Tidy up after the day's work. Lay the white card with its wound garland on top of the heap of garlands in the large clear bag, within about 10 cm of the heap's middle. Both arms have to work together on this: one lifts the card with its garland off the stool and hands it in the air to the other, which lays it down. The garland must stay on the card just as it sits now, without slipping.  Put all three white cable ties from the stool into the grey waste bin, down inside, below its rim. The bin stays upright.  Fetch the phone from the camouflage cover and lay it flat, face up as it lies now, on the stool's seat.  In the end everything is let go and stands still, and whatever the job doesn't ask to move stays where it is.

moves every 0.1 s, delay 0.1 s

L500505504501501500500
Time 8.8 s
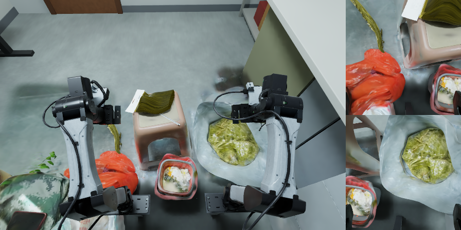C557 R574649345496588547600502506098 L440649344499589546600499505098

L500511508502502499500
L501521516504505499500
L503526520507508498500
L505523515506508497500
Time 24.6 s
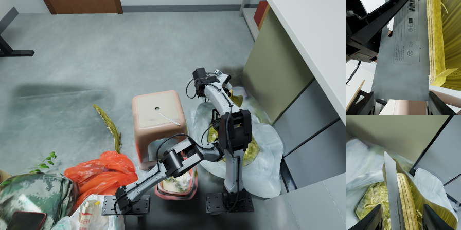C557 R574679399576552538559467426039 L558688378477494597549586517049

hold
R499500500501500500461
R499500500501500500461
R499500500500500500486
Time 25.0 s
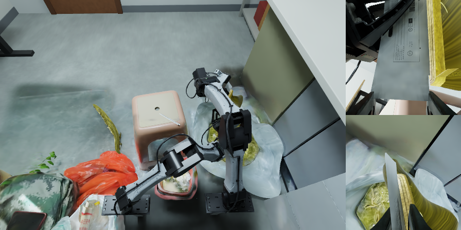C557 R574679399577551537559465427001 L557689378476494597548586517049

R497501502503500502500 L503497498
R497500502503500503500 L503497498
R497500501503500502500 L503497498
R497500501503500502500 L502497499
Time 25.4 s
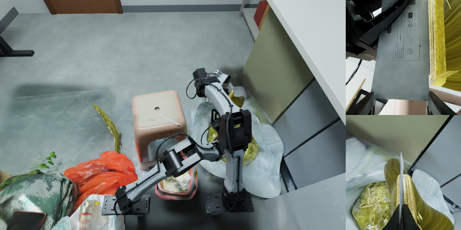C557 R574679399577551537559464427001 L557689378476494597548586517049

R498499501503501502500 L503497499
R498499501503501503500 L503497498501501499520
R498498501503501503500 L503497498501501499520
L501499494501501500511
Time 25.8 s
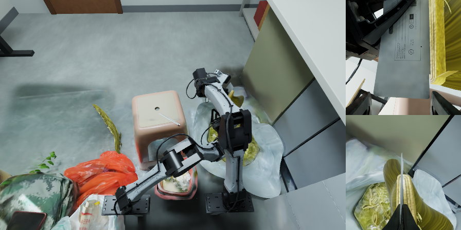C557 R574679400576552538559468425001 L559688377477494597550585517067

R500498499 L495502495
R500497499 L483507491498499502500
R500497499 L474511485495499503500
R501497499 L463501487493499497500
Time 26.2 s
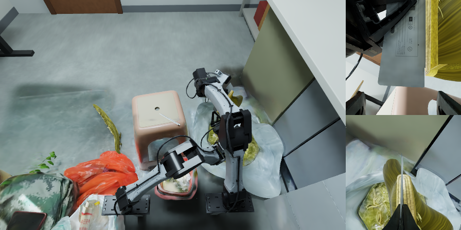C557 R574680399576553538559469425001 L557692372479495598547587514067

R501497500 L456489492493499490500
R500497500 L452481497495498482500
R500497500 L452480500495498479500
R500497501 L451488503494499480500
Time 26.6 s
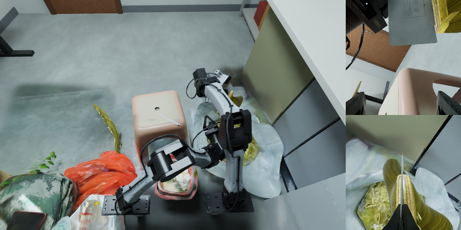C557 R574680399576553538559468426001 L546689366482506598546589503067

R500497501 L448491506493498480500
R500498501 L460494508495498483500
R500503500500497499500 L461494506495497483500
R501508499499495498500 L457497504493497486500
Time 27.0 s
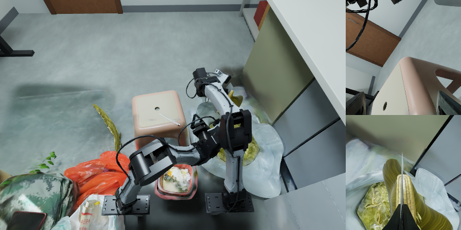C557 R574679400576552539560469426001 L534685365484516597558582496067

R502513495497493497500 L449497503492496486500
R502512492496495497500 L460494505495496487500
R503516492495492497500 L461494503495495487500
R503521493496489496500 L457499500493494488500
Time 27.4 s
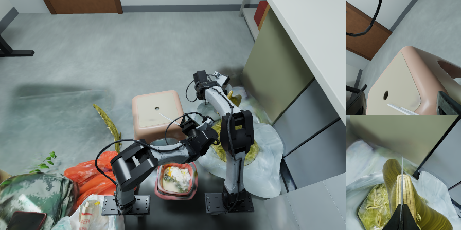C557 R573682401574550545564469429001 L523682364485525596566575491067

R504527490494486495500 L449499500491492487500
R505524488492489495500 L460496502495492488500
R506526488491488494500 L461496501495492487500
R505527491493487495500 L457500499493492489500
